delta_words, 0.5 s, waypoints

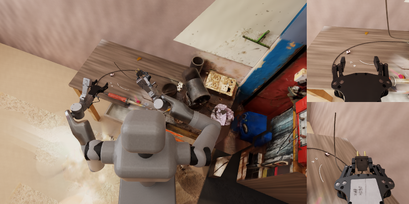R -63 947 688, -50 2 87, 75 -49 45, 31. L -316 999 651, 32 26 91, 95 -5 -32, 70. Camera 1197, 2 89 46, 100 -2 0

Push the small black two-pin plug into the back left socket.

R right 29 up 39 near 19 tipaway 12 ccw 14 tipright 27 close 31
